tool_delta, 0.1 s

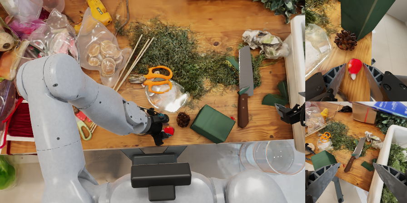R 413 812 170, -22 83 51, 91 0 41, 82. L 57 1057 100, 60 80 -6, 24 -26 -94, 44. Camera 1074, 0 98 20, 100 0 0

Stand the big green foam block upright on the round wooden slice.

R500500500500500500498 L500500500500500500501
